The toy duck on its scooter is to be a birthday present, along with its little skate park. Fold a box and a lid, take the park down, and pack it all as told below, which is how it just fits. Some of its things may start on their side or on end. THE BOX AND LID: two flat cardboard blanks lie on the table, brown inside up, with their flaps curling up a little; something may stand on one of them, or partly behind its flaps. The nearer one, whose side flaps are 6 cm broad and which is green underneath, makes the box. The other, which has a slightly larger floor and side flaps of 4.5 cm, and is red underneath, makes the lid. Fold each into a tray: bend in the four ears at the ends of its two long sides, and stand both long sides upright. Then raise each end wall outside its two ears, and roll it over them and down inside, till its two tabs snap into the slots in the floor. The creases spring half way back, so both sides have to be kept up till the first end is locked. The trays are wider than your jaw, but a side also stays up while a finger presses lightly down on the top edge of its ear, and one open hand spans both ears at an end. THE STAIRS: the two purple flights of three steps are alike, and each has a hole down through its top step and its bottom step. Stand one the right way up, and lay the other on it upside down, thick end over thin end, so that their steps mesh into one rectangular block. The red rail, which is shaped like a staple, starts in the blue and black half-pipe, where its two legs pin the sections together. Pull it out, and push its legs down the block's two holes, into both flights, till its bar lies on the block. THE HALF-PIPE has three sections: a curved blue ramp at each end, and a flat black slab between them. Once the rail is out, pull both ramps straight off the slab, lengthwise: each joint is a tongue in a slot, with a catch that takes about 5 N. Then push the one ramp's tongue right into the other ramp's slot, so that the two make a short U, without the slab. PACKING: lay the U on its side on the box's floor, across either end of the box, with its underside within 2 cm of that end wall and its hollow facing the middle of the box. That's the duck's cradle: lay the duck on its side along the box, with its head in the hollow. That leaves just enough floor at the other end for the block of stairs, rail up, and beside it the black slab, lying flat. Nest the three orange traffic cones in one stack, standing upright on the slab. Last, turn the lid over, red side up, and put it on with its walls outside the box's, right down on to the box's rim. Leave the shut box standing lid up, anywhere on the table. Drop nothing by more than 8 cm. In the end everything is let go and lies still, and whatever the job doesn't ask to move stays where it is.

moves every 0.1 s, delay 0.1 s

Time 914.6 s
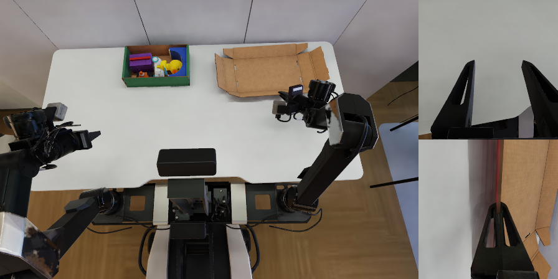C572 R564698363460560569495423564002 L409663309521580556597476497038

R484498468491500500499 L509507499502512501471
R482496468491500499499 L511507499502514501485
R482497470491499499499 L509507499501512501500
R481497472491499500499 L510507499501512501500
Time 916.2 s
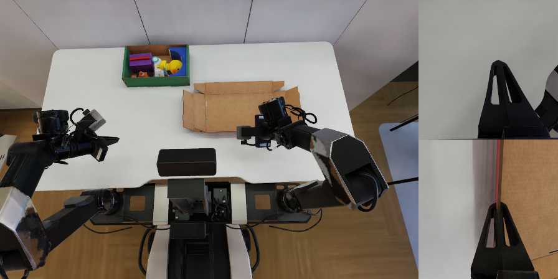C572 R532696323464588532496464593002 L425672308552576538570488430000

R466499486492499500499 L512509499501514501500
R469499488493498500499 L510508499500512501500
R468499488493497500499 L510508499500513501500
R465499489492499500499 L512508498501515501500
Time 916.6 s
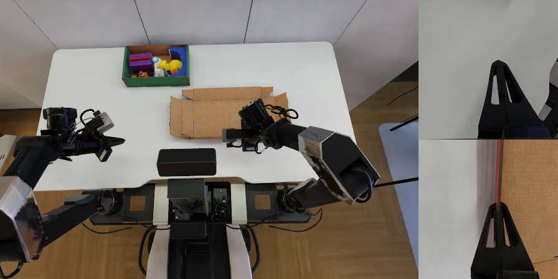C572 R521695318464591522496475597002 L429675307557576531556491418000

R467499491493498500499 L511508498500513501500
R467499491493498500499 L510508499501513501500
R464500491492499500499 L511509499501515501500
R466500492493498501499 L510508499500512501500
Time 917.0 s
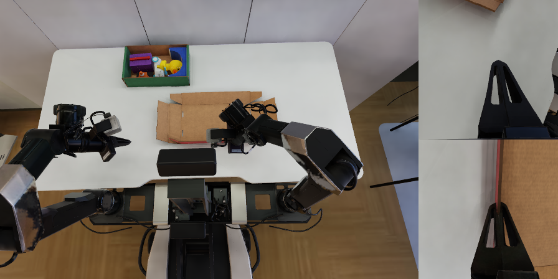C572 R509695314465593512496486599002 L433677307561577522539495408000

R470500494495499501499 L509507499500510501500
R474501495495499501499 L508506499501510501500
R476501496496499501499 L508506499501509501500
R481501497496499500499 L506505500500507500500
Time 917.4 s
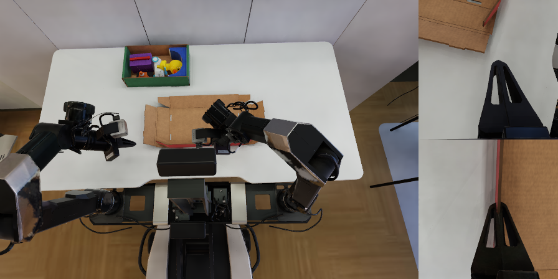C572 R499695311465594505496493600002 L436680306562577514526497403000

R484501496497499500499 L505504500500506500500
R487501497 L504503500500504501500
R492501498 L505503500500506501500
R496501499 L506504500501508501500
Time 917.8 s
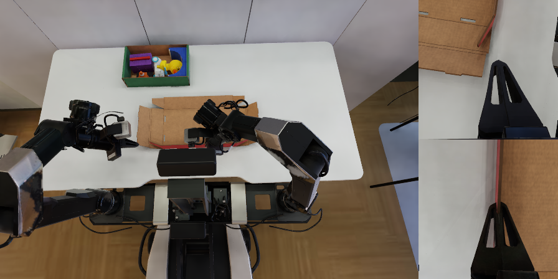C572 R494695310465594502496496600002 L438681306563577510518498402000

R498501499 L507506500501509501500
R498501499 L507506499501509501500
R498501499 L506505500500508501500
R498501499 L504503501500504501500
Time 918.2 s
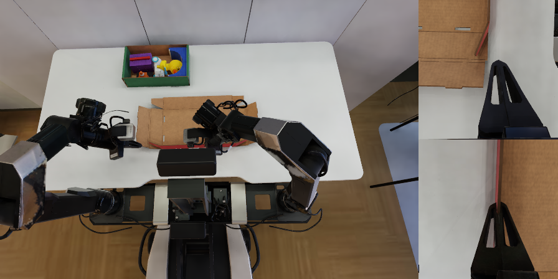C572 R494695310465594502496496600002 L441682305563578504506500400000

L502502501
hold
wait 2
L502512502
L503524504
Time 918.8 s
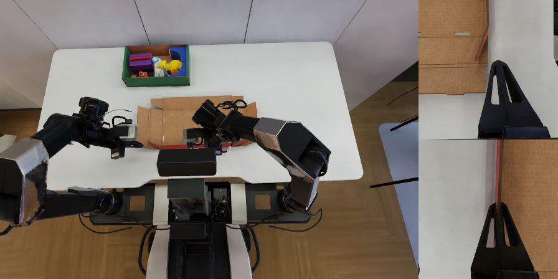C572 R493695310465594502495496600002 L442683306563578503504501400000

L507534500
L512537498
L509525496
L506511507
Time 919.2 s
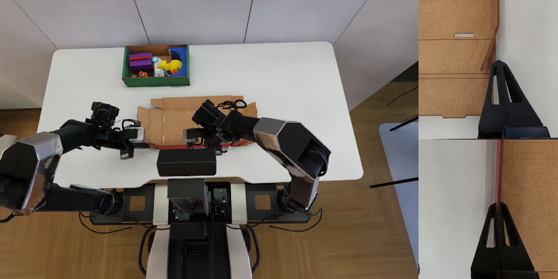C572 R493695310465594502495496600002 L445694307563578504504501400000

L507503520
L514501525
L519501522
L504486523
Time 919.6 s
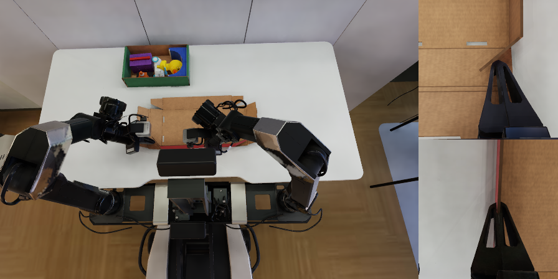C572 R493695310465594502495496600002 L449695313562578502505500400000

L488471526
L483477534
L487489539
L488501538
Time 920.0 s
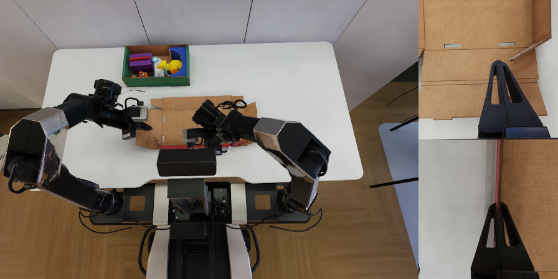C572 R493695310465594502495496600002 L446687324562578503503502400000

L492503526
L492503527
L490501531
L488501539
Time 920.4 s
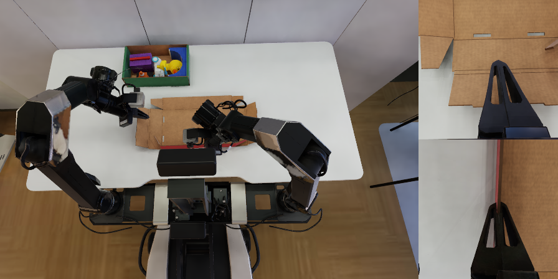C572 R493695310465594502495496600002 L442687335562579502503501400000

L492503527
L492504527
L490503531
L488502539
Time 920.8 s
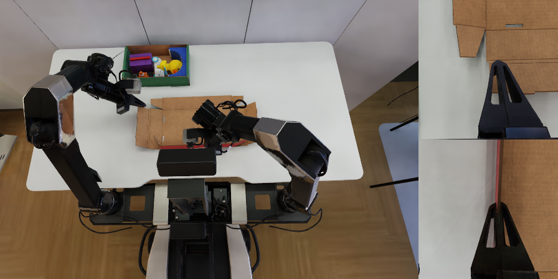C572 R493695310465594502495496600002 L438687347562579502503500400000

L492504527
L496519515
L498532507
L498534503
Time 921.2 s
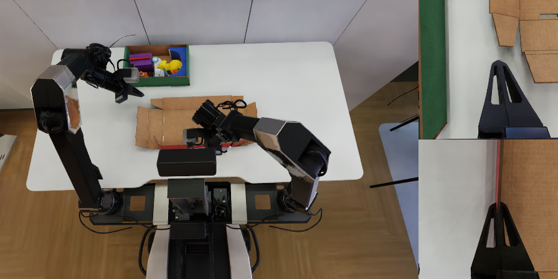C572 R493695310465594502495496600002 L435691356562579503504501400000

L498524501
L498513500
L507507499
L517506497
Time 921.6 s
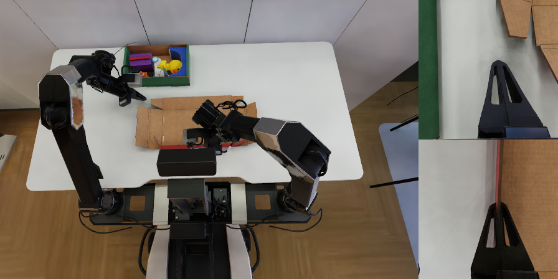C572 R493695310465594502495496600002 L435699357562579503504500400000

L523504495
L524503494
L518491492
L514481489
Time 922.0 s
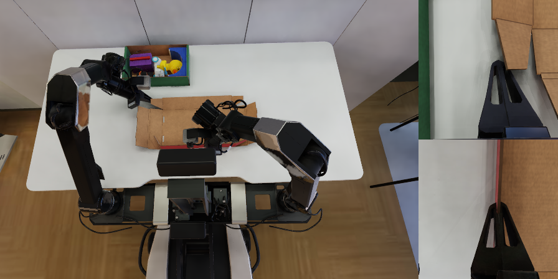C572 R493695310465594502495496600002 L443701356562578502504499400000

L515477490
L519478491
L507481494500501493500
L493481497500501486500
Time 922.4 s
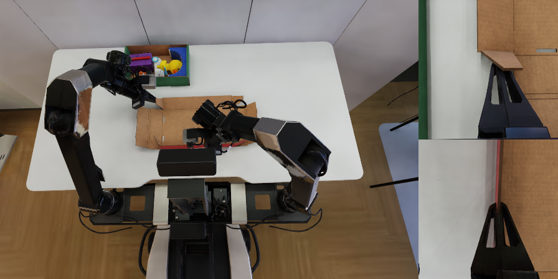C572 R493695310465594502495496600002 L449694353564577501504499400000

L490480499500498484540
L496479497500498484540
L507480494500500484540
L512482495500500484540
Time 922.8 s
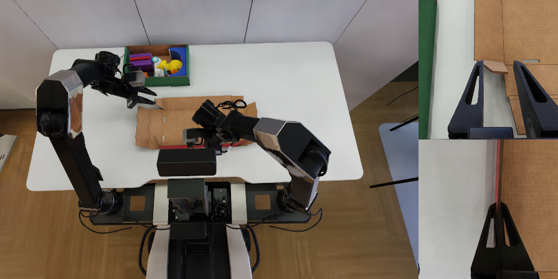C572 R493695310465594502495496600002 L448686351579561502503498400037

L516486496500499484540
L518490497500499484536
L520494497501500484519
L522497497501501484507
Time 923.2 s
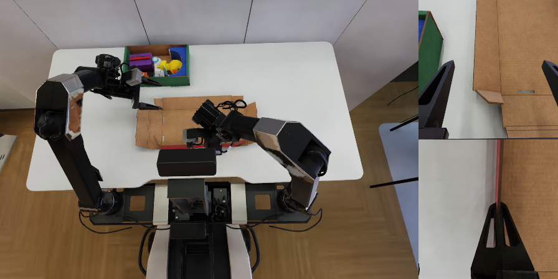C572 R493695310465594502495496600002 L455681351591541503505497400091

L511512496501501491500
L499526496
L493530498
L492529499
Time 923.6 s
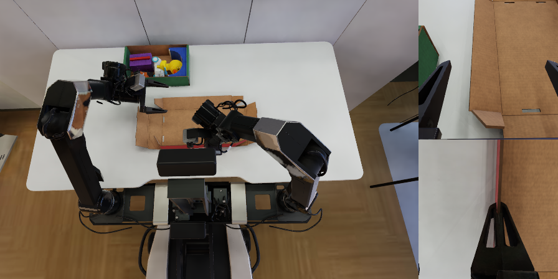C572 R493695310465594502495496600002 L459686350595531503503500400095

L494521500
L496514499
L498511491
L499512482
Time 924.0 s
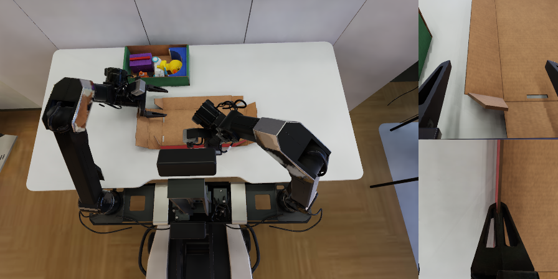C572 R493695310465594502495496600002 L457693350595531503503499400095

L500502477
L500491476
L500487474
L501489473
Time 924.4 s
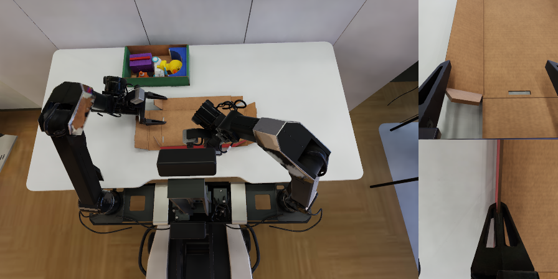C572 R493695309465594501495497600002 L456694343595531504504499400095

R502501502 L501495471
R502501502 L501500468
R501501502 L501504475497501500500
L500506481496500501500
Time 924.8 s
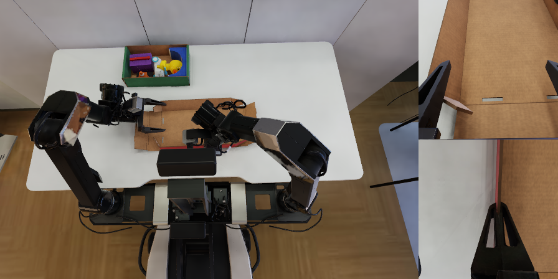C572 R493695309465594501494497600002 L457691334595530504504503400096

L500508486496500501500
L500509486496500501500
L509508489496500502493
L517508491495500502493
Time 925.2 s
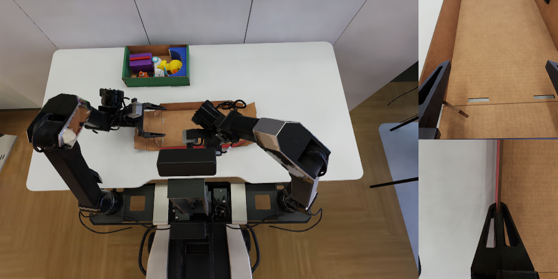C572 R493695309465594501494497600002 L458691331596529504504502400094

L522510493497500502494
L521510495
L516510495
L513509495
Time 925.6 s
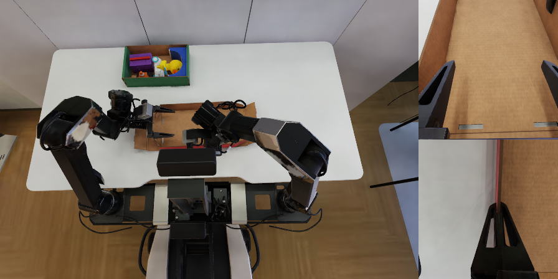C572 R493695309465594501494497600002 L466693330595530504504501400087

L510509496
L509509496497501501500
L506509497497500501500
L505509498497500502492
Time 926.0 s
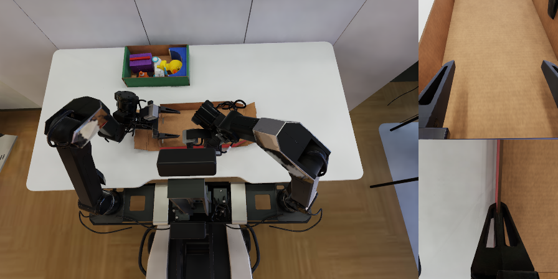C572 R493695309465594501494497600002 L470693330596529503503502400087

L506509497497499502493
L505508497496499502500
L503507494497500501500
L501506492497501501500
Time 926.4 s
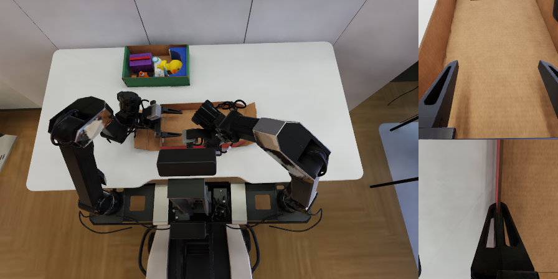C572 R493695309465594501495497600002 L472694330595529505505502400081

L501507492496501501500
L501506493496501501500
L500506494497501501500
L500506494497501502500
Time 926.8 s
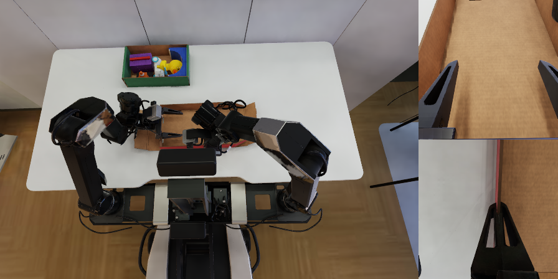C572 R493695309465594501495497600002 L472694330596529505505502400081

L500506494496501502500
L500506494496501501500
L500505495497501501500
L500505495497500501500
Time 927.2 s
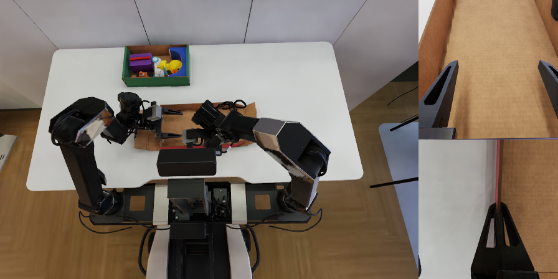C572 R493695309465594501495497600002 L472694330595530504504502400081

R501501501499500500527 L500505495497500501500
R501501501499500500527 L500505495497501501500
R501499501500500500518 L500505497
R501495501 L500505497497500501500
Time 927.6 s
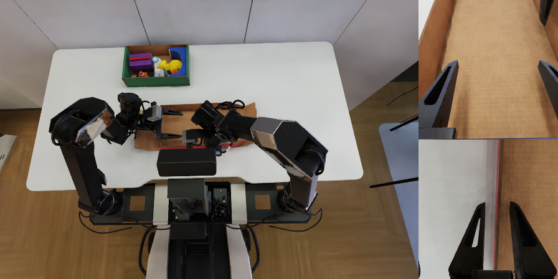C572 R493697309466594500495498600026 L472694329595529504504501400080

R500495501 L500505498
R500497501 L500505498
L500505498
L500505498
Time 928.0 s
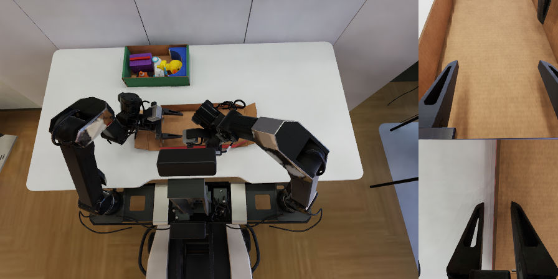C572 R493696309466594501495498600028 L472694329596529503503501400080

L499505498
R510481505500501500500 L499505498
R520463509 L499505498
R520465516497509503500 L499505498
R515479518493516505500 L499505498
R516494519490518503500 L499505498
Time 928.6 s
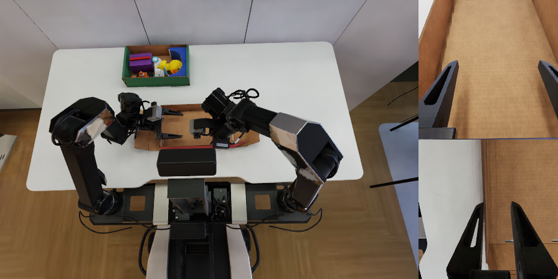C572 R499686313464593500502501600028 L472694329596529503503501400080

R516498520490518503500 L499505498
R515499521490518503500 L499505498
R515499520490517503500 L499505498
R515499521490517503473 L499505498
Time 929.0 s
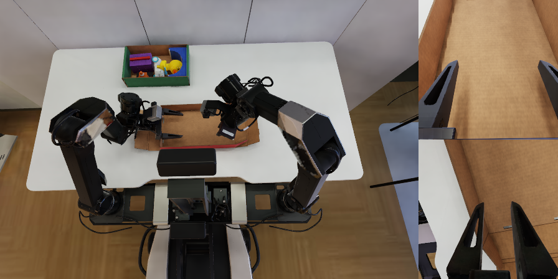C572 R506684321460591496527516595028 L472694329596529503503501400080

R515499521490518503473 L499505498
R515500521490518503487 L499505498
R515500520490517503500 L499505498
R516500521490517503500 L499505498
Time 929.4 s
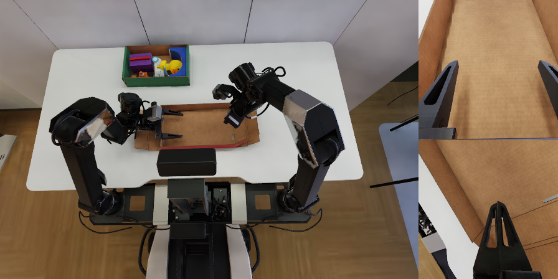C572 R511684328455589494548530582000 L472694329596529503503501400080

R516499521490518503500 L499505498
R515499521490518503500 L499505498
R515499521490517504500 L499505498
R515500521490517504500 L499505498
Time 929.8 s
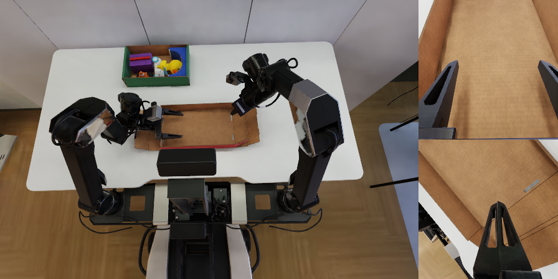C572 R517683336449586493564543563000 L472694329596529503503501400080

R516500521490518503500 L499505498
R515500521490517503500 L499505498
R515499521490517503500 L499505498
R514500519491516503500 L499505498
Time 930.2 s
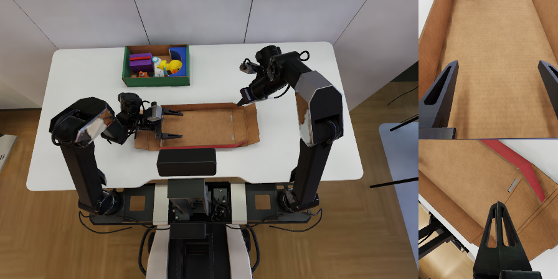C572 R523682344444583494575554539000 L472694329596529503503501400080

R512500516493513503500 L499505498
R510500513494511502500 L499505498
R506500508496506501500 L499505498
R504500507497505501500 L499505498
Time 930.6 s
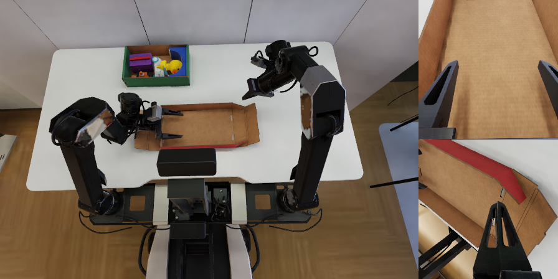C572 R527682349441580496579559520000 L472694329596529503503501400080

R503500507497505501500 L499505498
R505501507497506501500 L499505498
R505501507497506501500 L499505498
R505500507497505501500 L499505498
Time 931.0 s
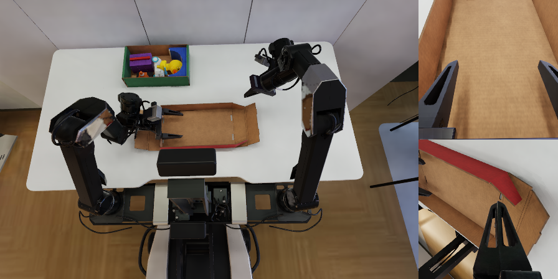C572 R529682352440580497579560511000 L472694329596529503503501400080

R504500507497505502500 L499505498
R503501505497504501500 L499505498
R501501503 L499505498
L499505498
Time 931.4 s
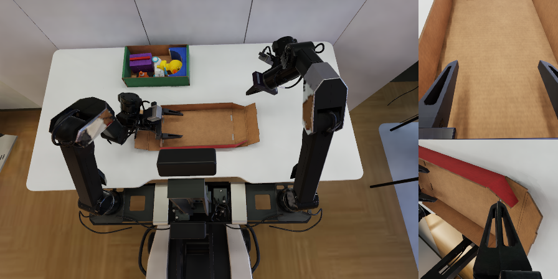C572 R530682354439579498579561505000 L472694329596529503503501400080

L499505498
L499505498
L499505498
L499505498
L499505498
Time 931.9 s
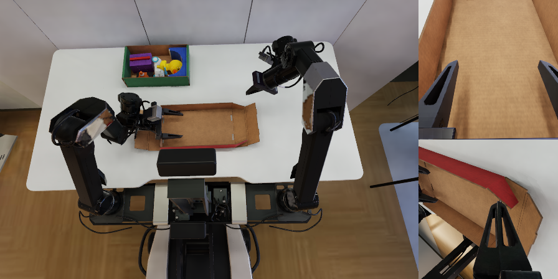C572 R530682354439579498579561504000 L472694329596529503503501400080

L499505498
L499505498
R500511497 L499505498
R500522494 L499505498
R494532493 L499505498
R488535495 L499505498
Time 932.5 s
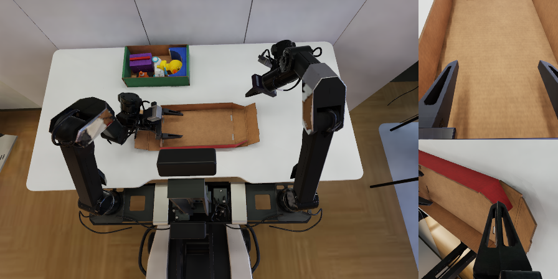C572 R530687354438579499579562504000 L472694329596529503503501400080

R490524496 L499505498
R494512488 L499505498
R496502482 L499505498
R493498479 L499505498
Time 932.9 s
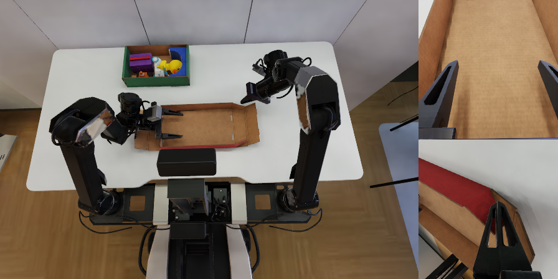C572 R527695351438579497579562503000 L472694329596529503503501400080

R491498479 L499505498
R488500481 L499505498
R485500483 L499505498
R497485482 L499505498
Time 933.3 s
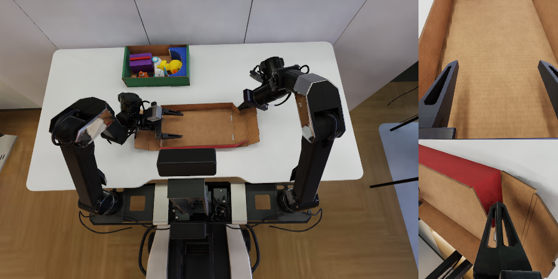C572 R524695344438579498579562503000 L472694329596529503503501400080

R510470480 L499505498
R514475474 L499505498
R511489469 L499505498
R508500464 L499505498
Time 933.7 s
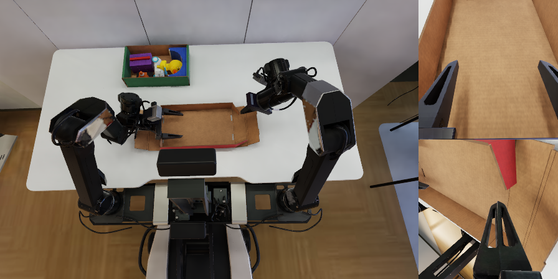C572 R526687336439579498579561504000 L472694329596529503503501400080

R507501463 L499505498
R507500463 L499505498
R507499464 L499505498
R507501463 L499505498
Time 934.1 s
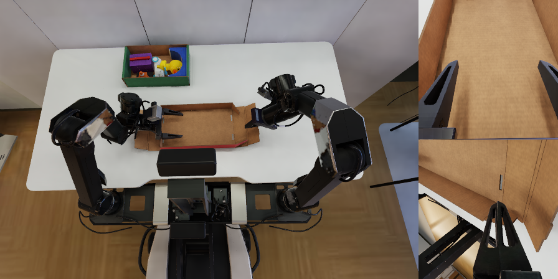C572 R529687322439579497579561503000 L472694329596529503503501400080

R507502462 L499505498
R507502464 L499505498
R498515479 L499505498
R490528492 L499505498
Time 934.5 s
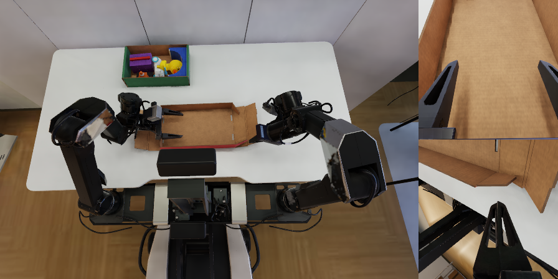C572 R532688310439579498579561503000 L472694329596529503503501400080

R491524495 L499505498
R493512506 L499505498
R492502520 L499505498
R485500525 L499505498
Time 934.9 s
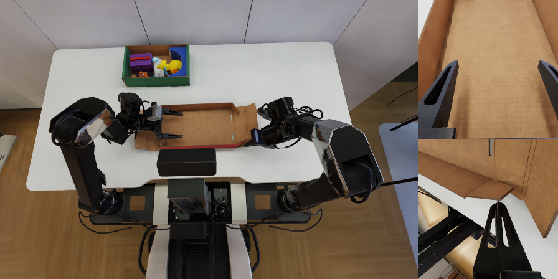C572 R529694311438579497579562503000 L472694329596529503503501400080

R480499522 L499505498
R496481514502498502500 L499505498
R514463509502498504500 L499505498
R528469513501501504500 L499505498
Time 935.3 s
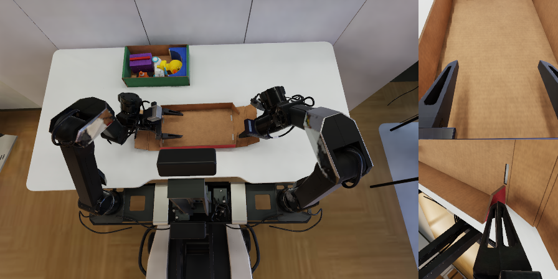C572 R525691317438578495578562504000 L472694329596529503503501400080

R533484519502502504500 L499505498
R533497518500502503500 L499505498
R533500517499502502500 L499505498
R531499517499502502500 L499505498
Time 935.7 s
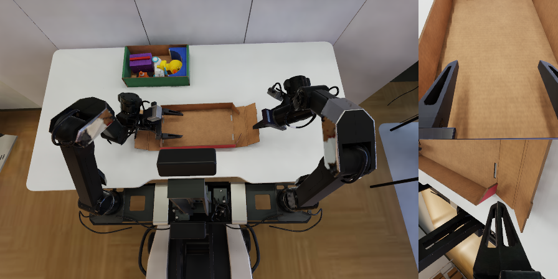C572 R537685323434575497575566506000 L472694329596529503503501400080

R528499516499502503500 L499505498
R520500512 L499505498
R514506508 L499505498
R510509506500501502500 L499505498
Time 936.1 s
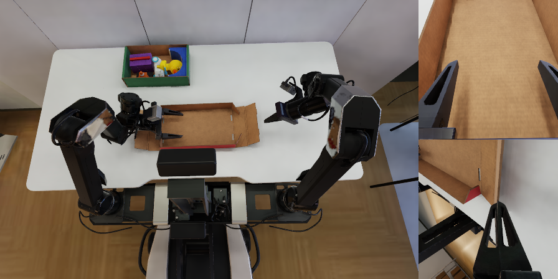C572 R546685329432573497573568505000 L472694329596529503503501400080

R508510504 L499505498
R507509503 L499505498
R505507502 L499505498
R505507502 L499505498
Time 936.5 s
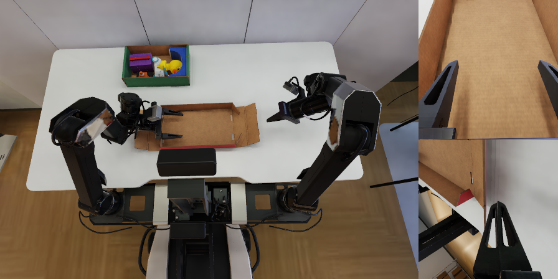C572 R549688330431572497572569504000 L472694329596529503503501400080

R505507501500500501500 L499505498
R505507501 L499505498
R504507501 L499505498
R502504500 L499505498
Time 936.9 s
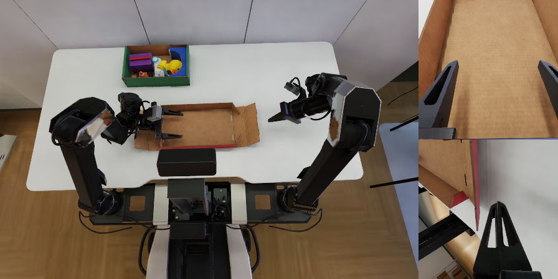C572 R551690331431572497572569504000 L472694329596529503503501400080

R501502499 L499505498
L499505498
L499505498
L499505498
L499505498
L499505498
